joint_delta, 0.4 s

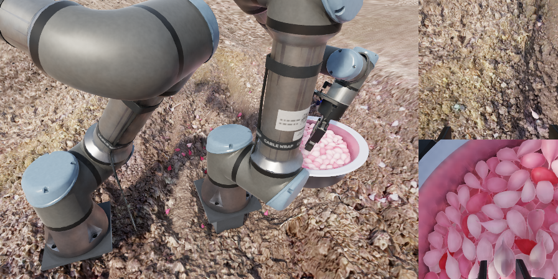R joints -152 -90 -127 -76 97 -109, 51 -522 190, -6 40 -92, 70 -64 -33, 29. L joints -45 -53 -111 -86 70 41, 372 265 532, 47 -1 -88, 0 -100 1, 88. Camera -505 9 753, 75 -25 -61, -31 -95 0

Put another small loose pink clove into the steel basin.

R720587482515507662499
